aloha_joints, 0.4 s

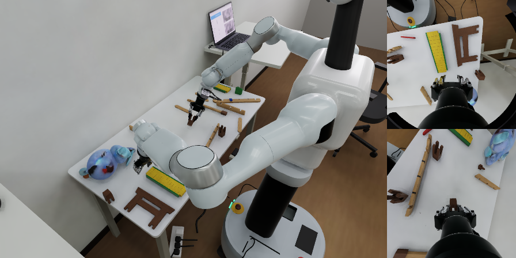R joints 30 67 -103 69 34 -5 -29, 606 -94 53, 25 27 -93, 87 36 34, 30. L joints -17 -26 71 -87 75 -46 17, 554 369 117, 35 -7 -94, 17 98 -1, 47. Camera -2 800 962, 41 -62 -67, -84 -55 0
[-0.304, -0.459, 1.231, -1.514, 1.316, -0.808, 0.302, 0.57, 0.515, 1.167, -1.799, 1.212, 0.587, -0.083, -0.502, 0.36]

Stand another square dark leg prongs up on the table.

[-0.461, -0.514, 1.448, -1.330, 1.376, -0.805, 0.087, 0.58, 0.567, 1.186, -1.857, 1.300, 0.486, -0.138, -0.470, 0.00]
